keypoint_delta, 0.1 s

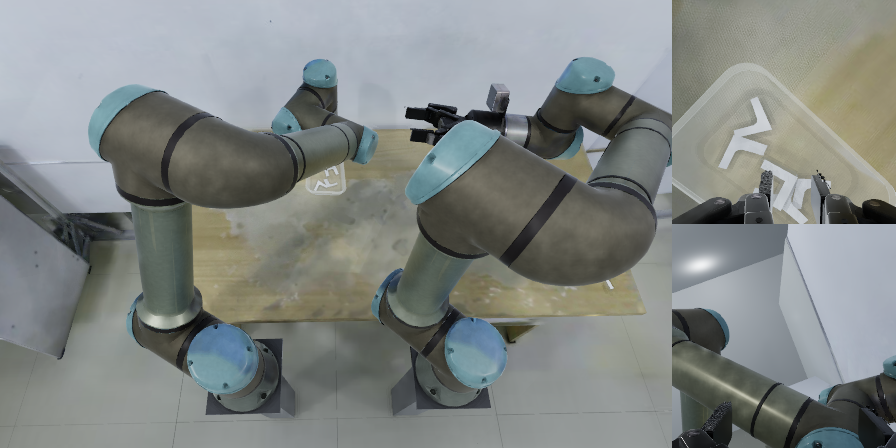R 135 592 541, -99 -10 6, 2 37 93, 87. L -34 940 720, 0 100 1, -65 0 76, 30. Camera 994, 0 88 48, 100 0 0

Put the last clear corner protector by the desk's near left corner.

R500500500500499496500502505 L501498498495501525507500471
